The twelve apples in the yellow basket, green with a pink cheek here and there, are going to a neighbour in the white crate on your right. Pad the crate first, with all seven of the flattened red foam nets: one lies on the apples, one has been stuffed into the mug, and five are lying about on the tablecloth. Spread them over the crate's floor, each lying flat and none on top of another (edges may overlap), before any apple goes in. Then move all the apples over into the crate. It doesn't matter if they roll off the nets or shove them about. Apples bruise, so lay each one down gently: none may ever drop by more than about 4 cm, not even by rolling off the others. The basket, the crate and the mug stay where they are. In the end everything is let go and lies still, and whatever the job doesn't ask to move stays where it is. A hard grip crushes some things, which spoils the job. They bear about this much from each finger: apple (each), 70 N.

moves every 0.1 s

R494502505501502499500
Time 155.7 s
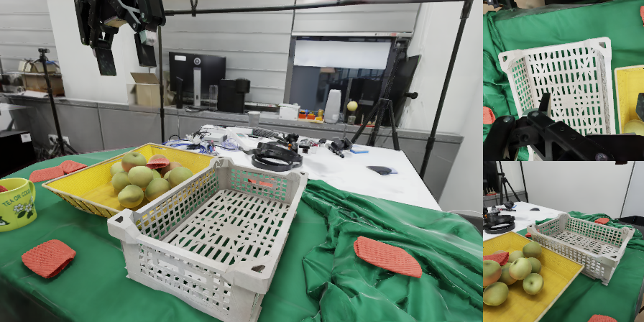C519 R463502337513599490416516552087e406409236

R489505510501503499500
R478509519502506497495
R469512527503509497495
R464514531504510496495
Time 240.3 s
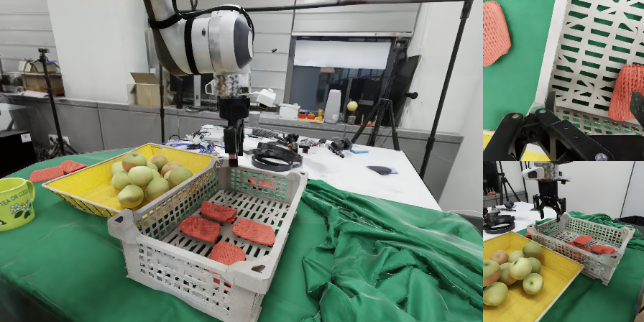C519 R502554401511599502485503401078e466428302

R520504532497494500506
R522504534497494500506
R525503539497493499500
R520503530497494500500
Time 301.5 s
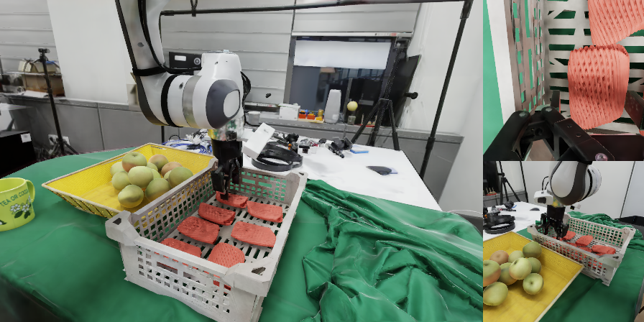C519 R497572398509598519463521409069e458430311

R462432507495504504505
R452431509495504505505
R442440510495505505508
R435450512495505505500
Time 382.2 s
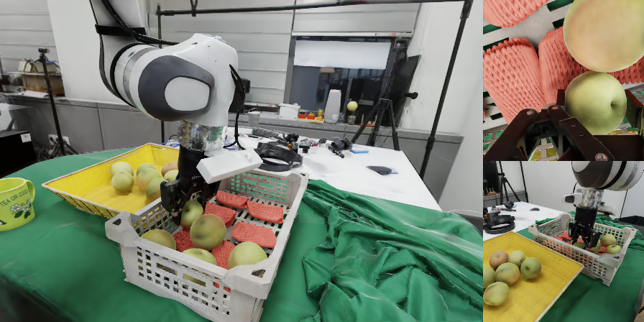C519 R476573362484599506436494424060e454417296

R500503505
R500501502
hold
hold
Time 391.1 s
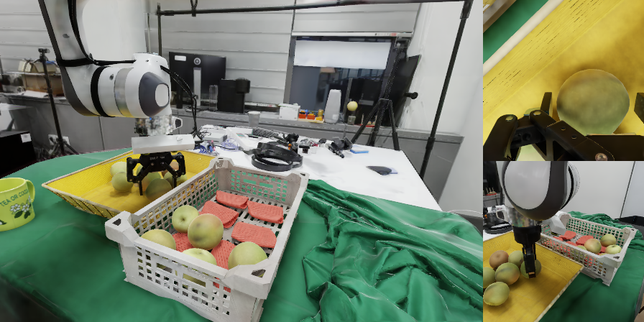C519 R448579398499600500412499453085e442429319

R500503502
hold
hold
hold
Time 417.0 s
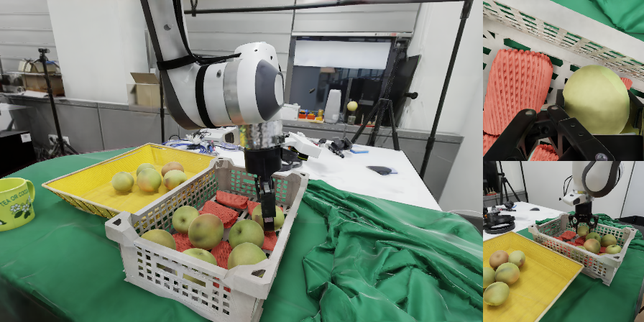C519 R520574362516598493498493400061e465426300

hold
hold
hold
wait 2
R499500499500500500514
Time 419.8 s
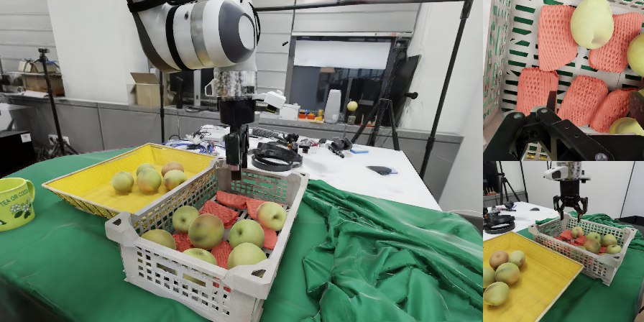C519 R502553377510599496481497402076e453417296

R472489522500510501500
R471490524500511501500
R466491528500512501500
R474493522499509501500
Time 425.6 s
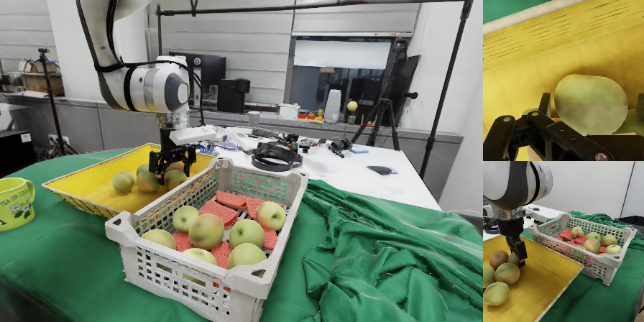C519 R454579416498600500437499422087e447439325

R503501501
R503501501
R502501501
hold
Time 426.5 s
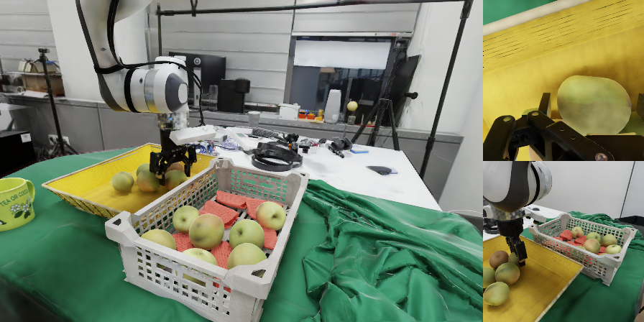C519 R455579416500600500438500422087e447439325

R500500500500500500460
R500500500500500501460
R500500500500500501460
R500500500500500501460
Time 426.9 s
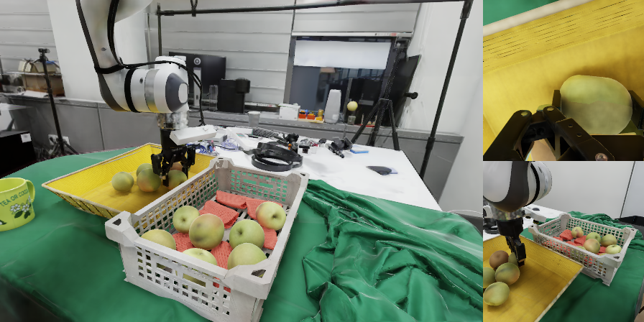C519 R455579417500600500438500422066e447439325

R499500499499500501460
R498501498499500501460
R498501498499500501460
R498501498499500501460
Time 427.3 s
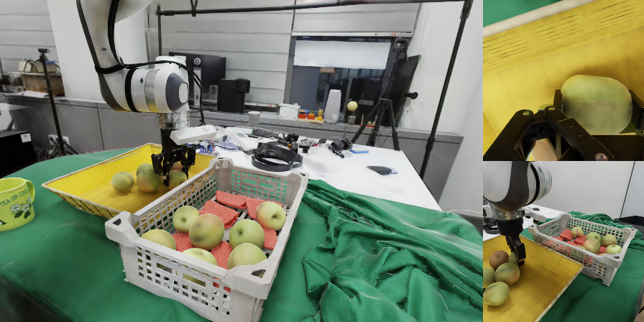C519 R455579417500600500438500422065e447439325

R498501498
R498501498
R498501498
R498501498
R498488498
R499475498
R508454495501505499490
R519434493503510497490
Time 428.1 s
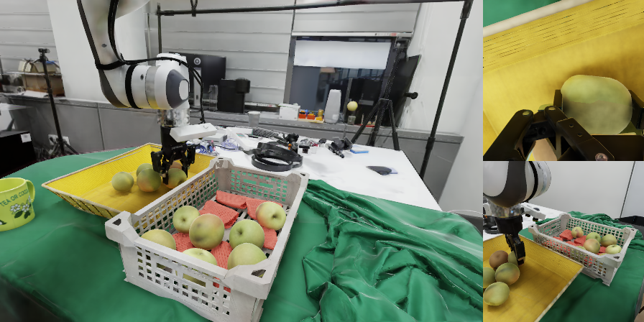C519 R456576417500600499436499423065e447438324

R533421487505515495490
R527435484504513496490
R532438477504515495490
R540446472505518495490
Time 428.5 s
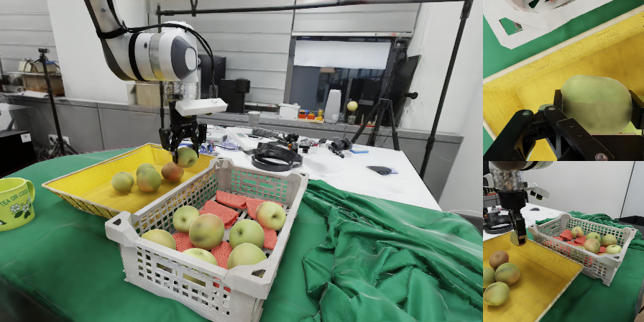C519 R465559416503600503427504432065e446428316

R551448468506521494490
R554456468506520494490
R551465470506518495490
R546473473507516495490
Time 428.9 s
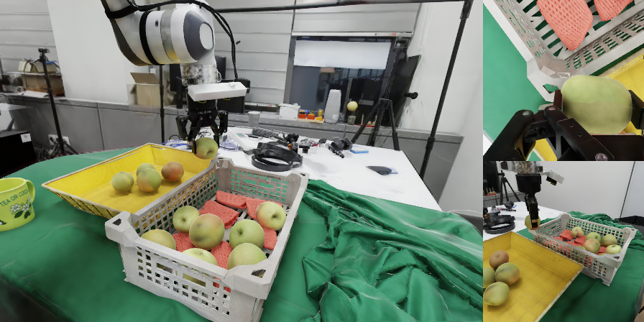C519 R481549408509599504416510447065e446422309

R531480481506512496490
R530485482506511496490
R532487482507511496490
R539488480507512496490
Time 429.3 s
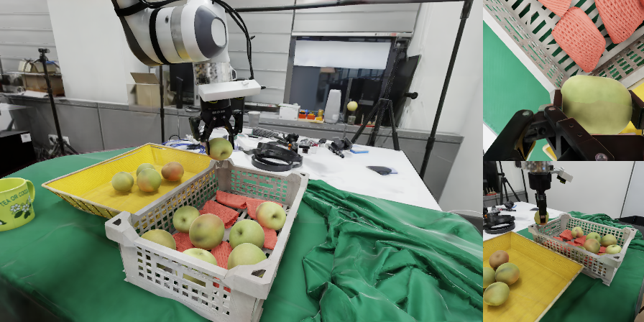C519 R491548403512599506411513456065e447421306

R533487483506510496490
R534490482506510496490
R535493483507511495490
R539496481507512494490
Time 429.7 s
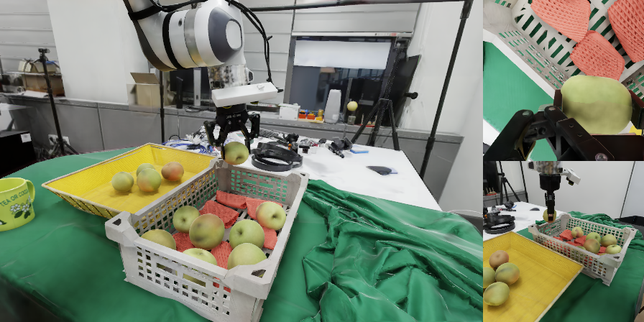C519 R502549398515599507407516466065e449421305

R531495484506510495490
R533501486506510495490
R535506488506511494490
R531507491506510494490
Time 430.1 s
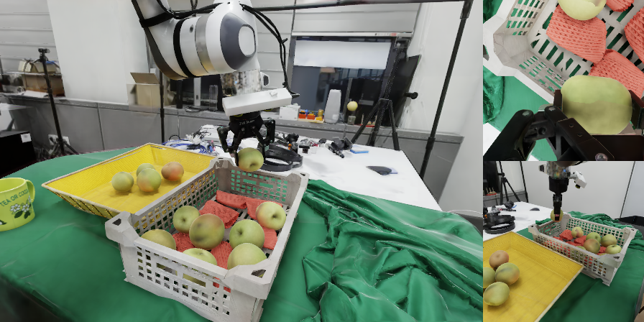C519 R511552393518598508405520477065e451421305

R532514491506510494490
R533518493506511494490
R533523494506512494490
R532525496506511493490
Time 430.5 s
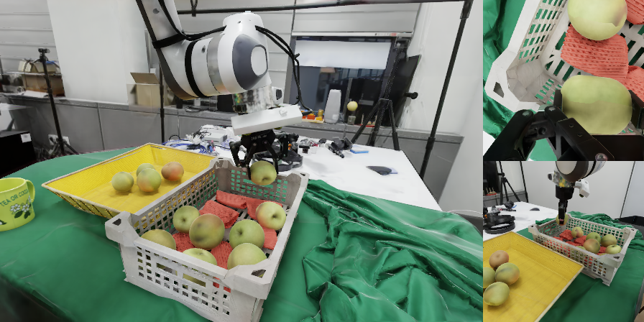C519 R520560389522597509403523489065e454425308

R525518500505508494490
R520515505504506494490
R517512509504505495490
R515509511504504495490
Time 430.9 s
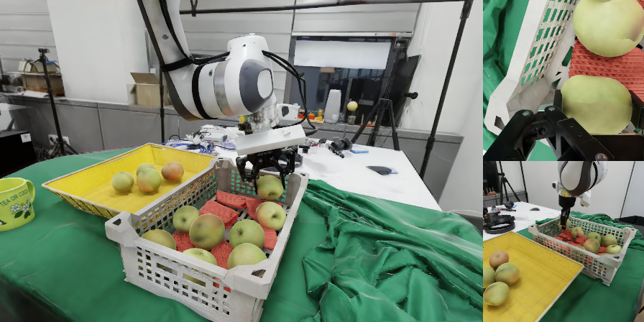C519 R524568387524597509403524496065e457430312

R513507511504502495490
R512505511503501495490
R510503511503500496490
R510501510503500496490
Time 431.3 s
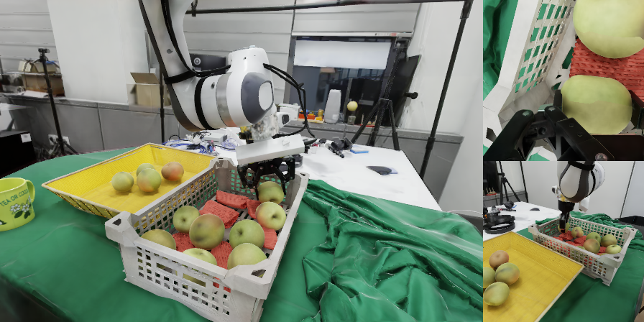C519 R525572388525596509403525498065e458433315

R509500510503500496490
R509500508503500496490
R508500508503500496490
R508499507503500496490
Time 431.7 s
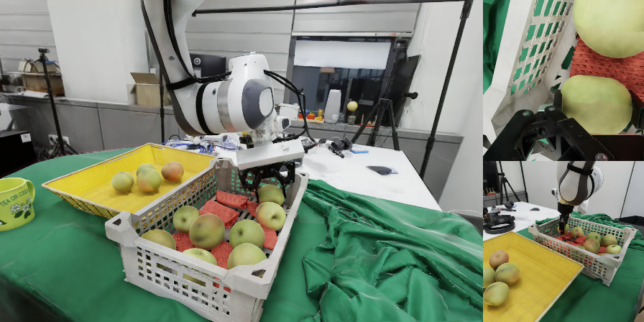C519 R526574389525596509403525498065e459435316

R507496506503500496490
R507495505502500496490
R507494505502500496490
R507494505502500496490
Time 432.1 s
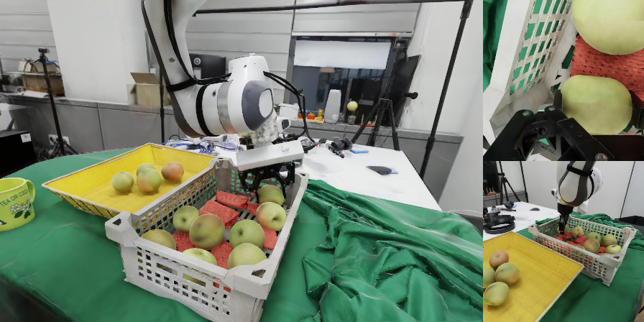C519 R526575389526596510403526498065e458435316

R507494505502500496490
R506495504502500497490
R504496503
R502497502
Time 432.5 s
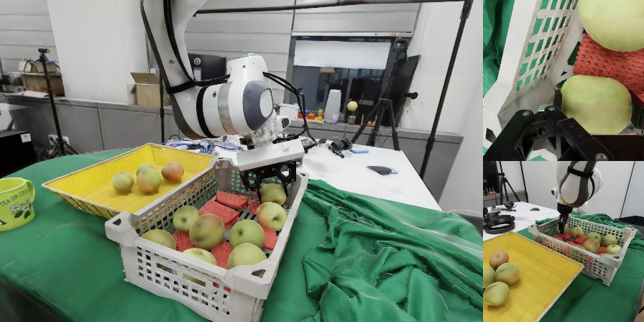C519 R527574390528595511404528499065e458436317

R501497501
R500498500
hold
hold
hold
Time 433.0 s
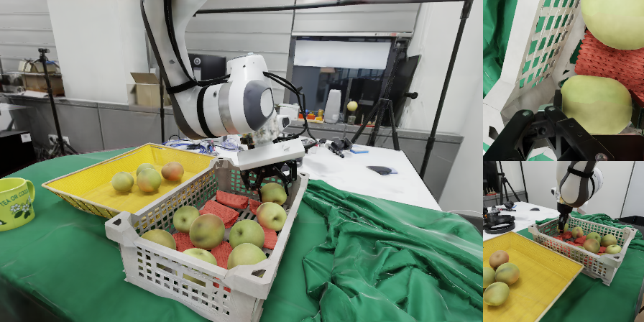C519 R528574390529595511404529499065e458436317

R499499500500500500514
R499499500500500500511
R499499500500500500511
R499499499500500500506
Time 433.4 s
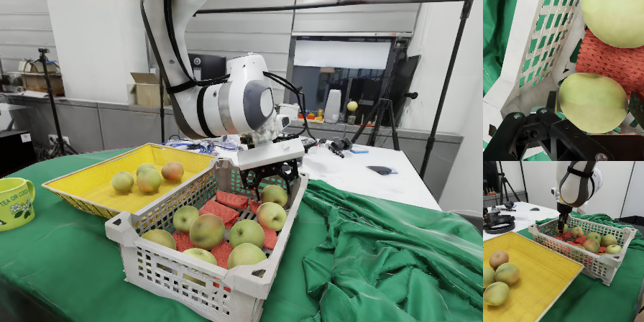C519 R528574391529595512404529499076e458436317

hold
R499500498
R499500498
R499500498
R499500498
R499500499
R499500499
R499487499
R499475499
R487458504499502503500
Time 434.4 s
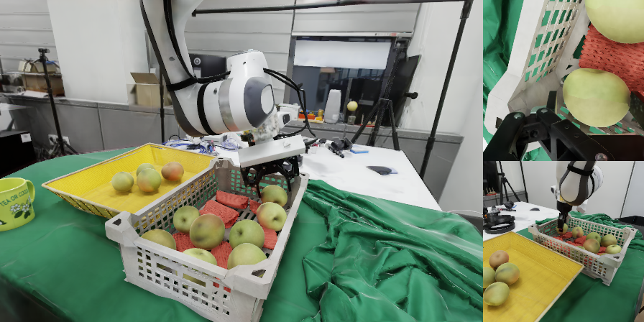C519 R528571392529595512404530499076e457434316

R473447508498505505500
R461450512497506507500
R452458515498507508500
R450469516498507508500
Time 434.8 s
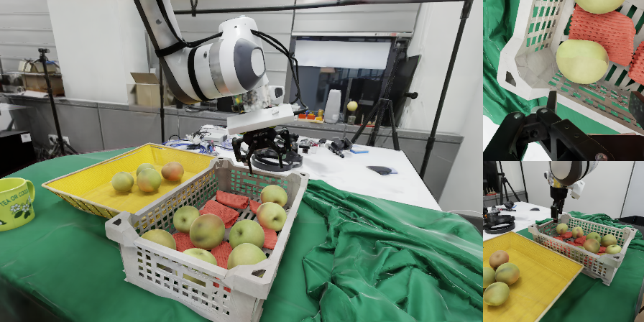C519 R520556397527596510404527504076e451427312

R462483509498506507500
R463490509498505507505
R462492511498506507505
R458491516498506508505
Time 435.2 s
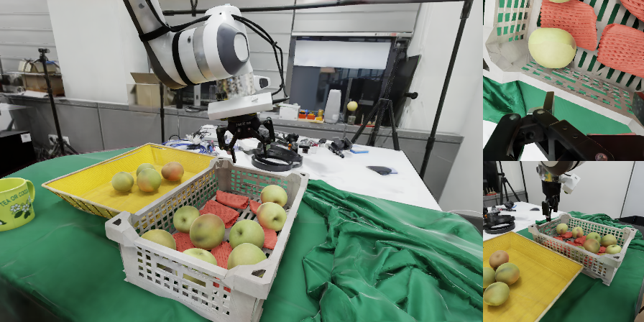C519 R510553400524597508403523508081e447424311

R465491514499505507500
R464492517499505506500
R462493518499505506500
R457494521498506507500
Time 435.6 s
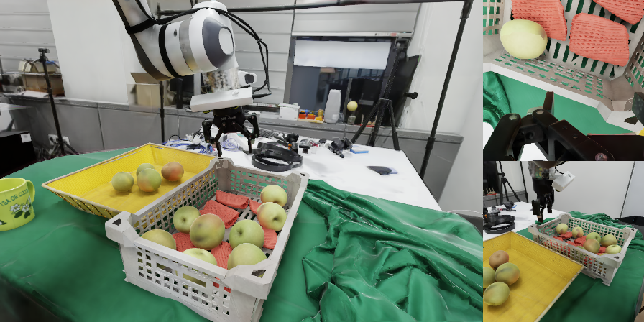C519 R499551405521598507403520512081e444423311

R465496518498505506500
R464497520499505506500
R463499521499505506500
R458501523498505507500
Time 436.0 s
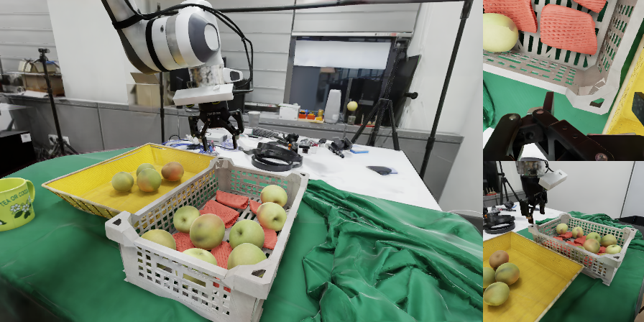C519 R489549410518598506403517516081e441423313

R466502519498504506500
R464505522498504507500
R463508523498505507500
R459511526498506508500
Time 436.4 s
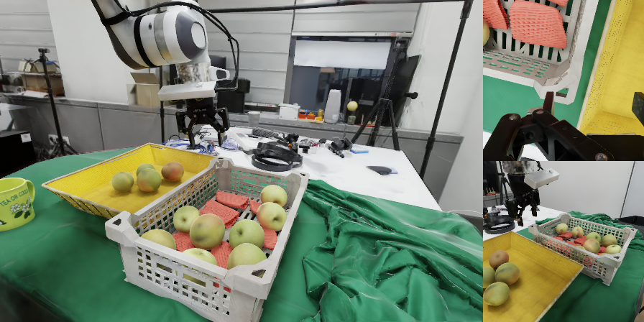C519 R478549415515599504403514520081e438424314

R467510523498505506500
R465514524498505507506
R464516524498505507506
R459519526498506508505
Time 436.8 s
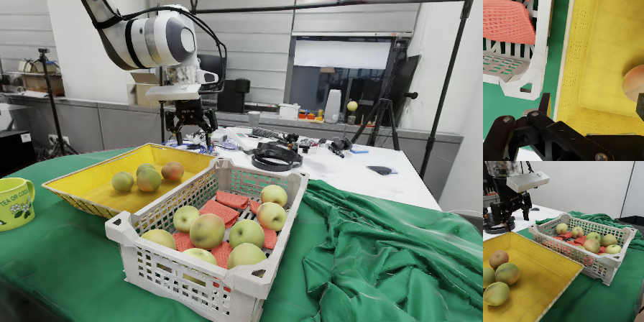C519 R468551420512599503403511524088e436427318

R467516522498505507500
R467520522498505507500
R469522521498506507500
R470524520497506508500
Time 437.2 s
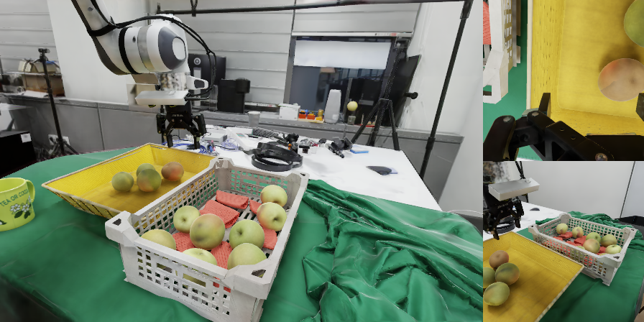C519 R460556425508600503404507528087e434431322

R472523519497505508500
R477519517498504507500
R481517515498503506500
R484515512498503506500
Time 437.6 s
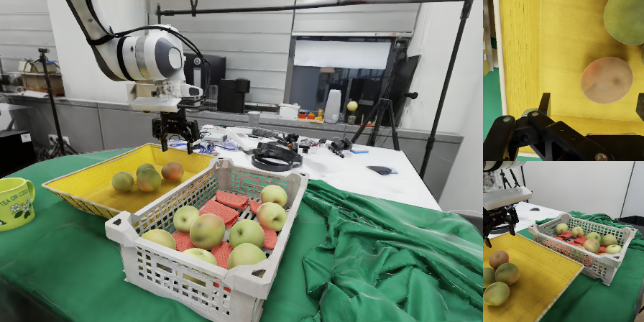C519 R455560428506600502405505531087e434435325

R485514511498503506500
R486513510498503506500
R486513509498503505500
R486512508498502505500
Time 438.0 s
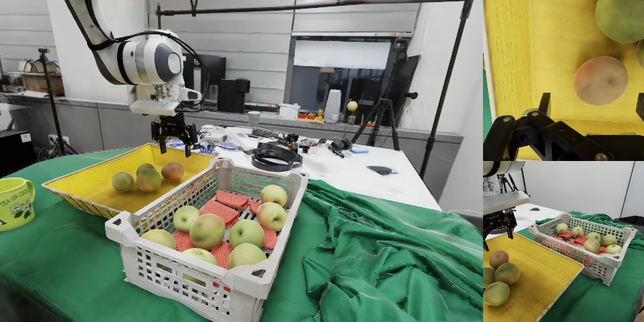C519 R452563429504600501406504533087e434437327

R486512508498502505500
R487511508498502505500
R489508507499502505500
R490506506499502505500
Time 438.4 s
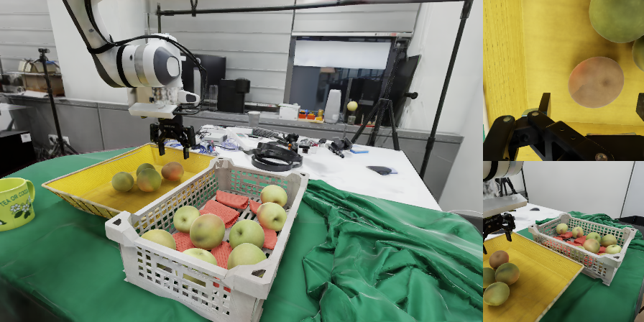C519 R451565430504600501406503534087e433439328

R491505505499501505500
R492505505499501505500
R492505505499501505500
R492505505499501505500
R494504504498500504500
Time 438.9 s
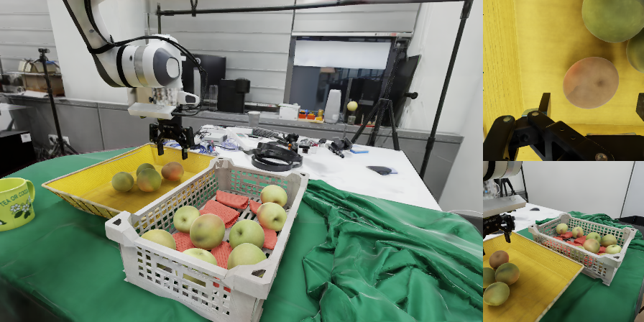C519 R449566431502600500407501536087e433440329

R497503503499499503500
R500502502
hold
R502500499
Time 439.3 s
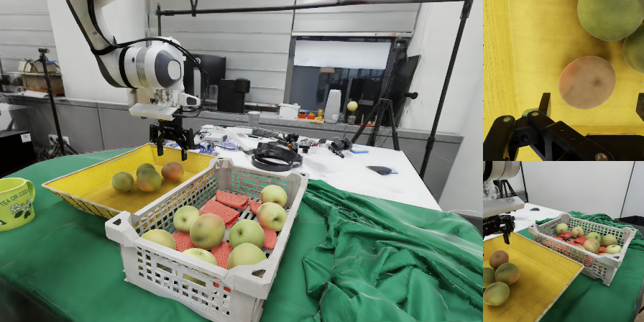C519 R449566432499600500406500535087e434441330

R500499498
R499498499
R498498499
R499499498
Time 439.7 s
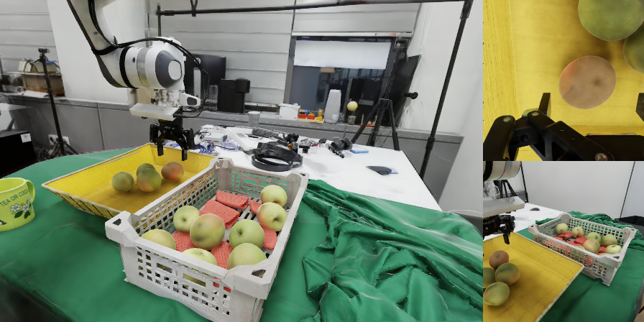C519 R449566432499600500406499534087e434441330

R500499498
R500499498
R500499498
R500507498
R500515497
R500523497
R500526499
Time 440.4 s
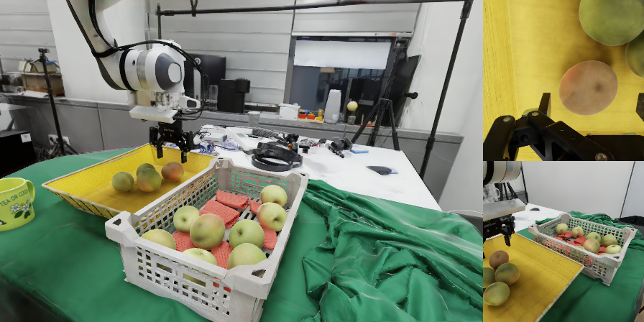C519 R449569431499600498406499534087e434442330

R501526501
R501520504
R502516506
R502514507
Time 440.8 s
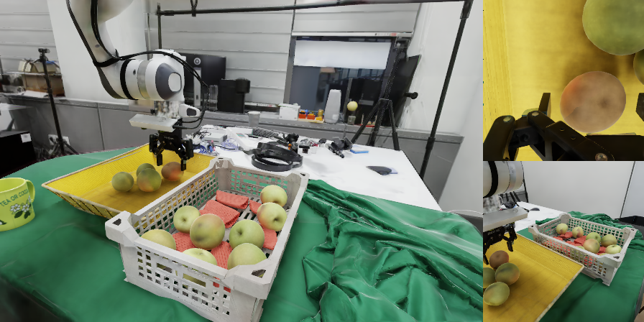C519 R448575429499600497406500535087e435445332

R502513507
R502514508
R502514508
R502513508
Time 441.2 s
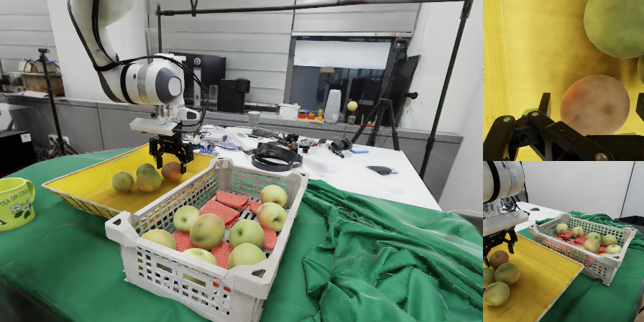C519 R448577429499600497406500535087e435446332

R502510508
R502508509
R502506509
R502505509
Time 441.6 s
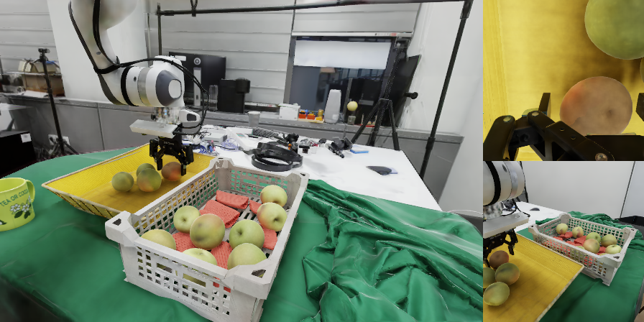C519 R448578429499600497406500535087e435447333

R502505508
R502505508
R502505506
R501503504
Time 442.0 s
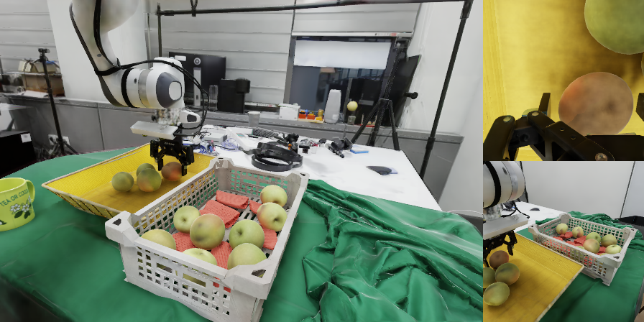C519 R449579431499600499406499535087e435447333

R501502502
hold
hold
hold
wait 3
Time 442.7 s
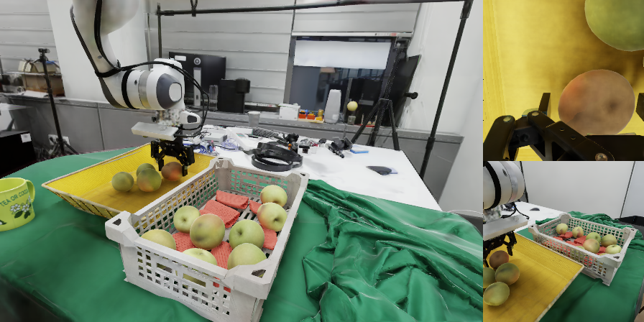C519 R449580431499600500406499535087e435448334

hold
hold
hold
R500499499499500500460
R500499499499500500460
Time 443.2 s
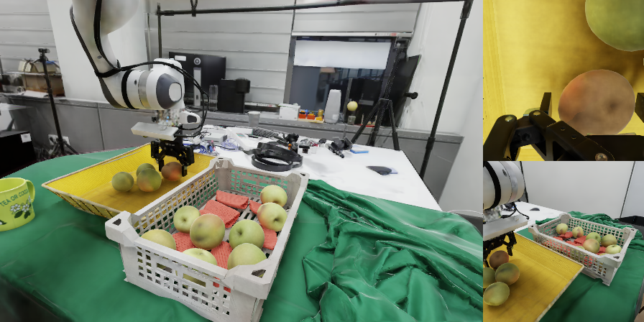C519 R449580431499600500406500534081e435448334

R500499499499500500460
R500499499499500500460
R500499499499501500460
R500499499499501500460
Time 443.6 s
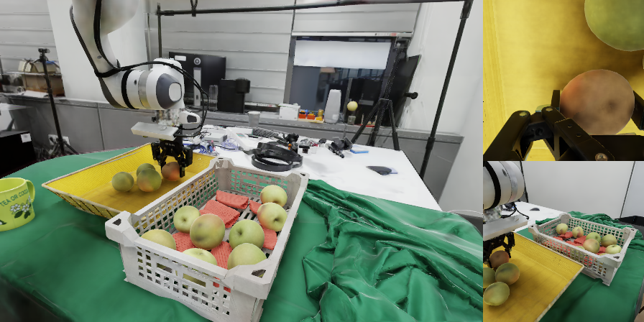C519 R449580431500600500406500534069e435448334

R500499499499501500460
hold
hold
hold
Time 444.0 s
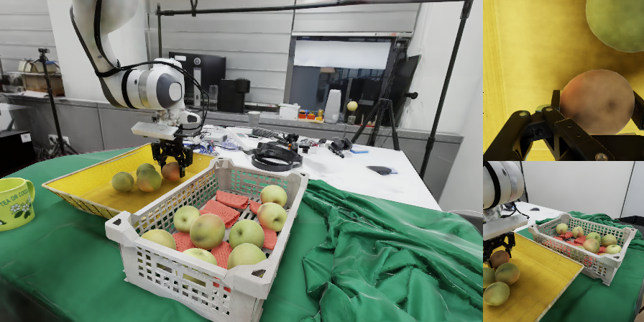C519 R449580431500600499406500534069e435448334

hold
R499488501
R499476501
R506458491501499500490
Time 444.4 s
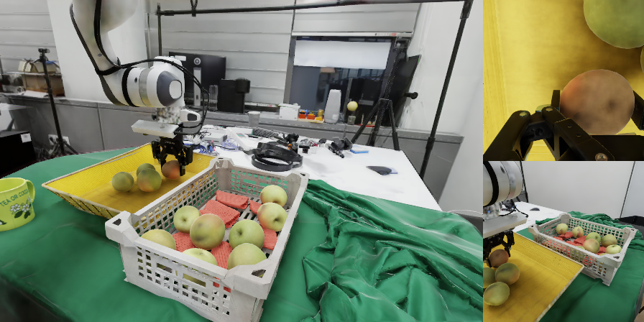C519 R449577432500600499406500535069e435447333

R513442481
R522437466500497500490
R528437452499495500490
R530449445499495501490
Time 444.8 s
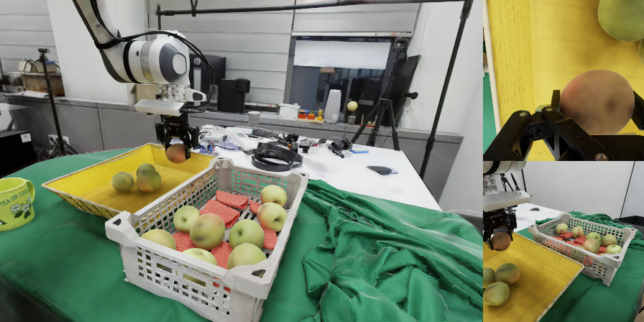C519 R456561428501600500406501534069e435437326

R529461443500495501490
R526471445500494501490
R515483458500495501490
R514487460501495501490
